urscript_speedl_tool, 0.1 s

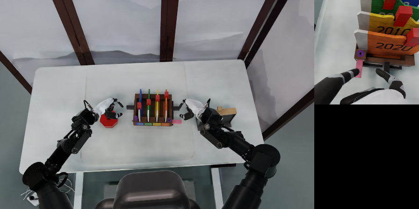R 128 1140 508, -63 78 -6, -9 1 100, 30, tips -31 130 184, -36 175 192, -34 130 137, -57 132 135, -75 133 133. L -147 1139 513, 84 54 -2, 3 0 100, 30, tips 48 127 182, 54 173 190, 48 129 136, 70 131 131, 89 132 128. Camera 1275, 2 90 43, 100 -2 0

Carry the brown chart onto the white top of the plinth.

speedl(in_tool([0.004, 0.000, 0.001, 0.00, 0.00, 0.00]), a=5) # right
rq_move(156) # right
set_thumb([0.000, 0.000, 0.000]) # right
set_index([0.000, 0.000, 0.000]) # right
set_middle([0.000, 0.000, 0.000]) # right
set_ring([0.000, 0.000, 0.000]) # right
set_little([0.000, 0.000, 0.000]) # right
speedl(in_tool([-0.001, 0.003, -0.011, -0.03, -0.01, -0.02]), a=5) # left
rq_move(155) # left
set_thumb([0.000, 0.000, 0.000]) # left
set_index([0.000, 0.000, 0.000]) # left
set_middle([0.000, 0.000, 0.000]) # left
set_ring([0.000, 0.000, 0.000]) # left
set_little([0.000, 0.000, 0.000]) # left
